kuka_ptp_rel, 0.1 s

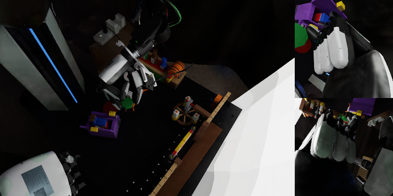R joints 21 -57 106 -132 88 51, 427 -282 213, -59 35 -73, -55 -84 4, 41, tips 38 105 71, 39 39 77, 24 75 5, 40 72 -8, 55 71 -20. L joints 15 -73 71 -72 56 -154, 411 -25 112, 29 -18 -94, -51 -86 1, 34, tips 17 -102 81, 17 -41 83, 14 -73 18, 31 -74 7, 48 -74 -3. Camera 628 -214 665, -28 38 -88, 80 59 0

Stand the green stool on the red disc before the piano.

R: GRIP(47.3)
L: PTP_REL {A1 0.65, A2 1.12, A3 -3.20, A4 0.08, A5 -2.15, A6 -0.09}
L: GRIP(0.0)
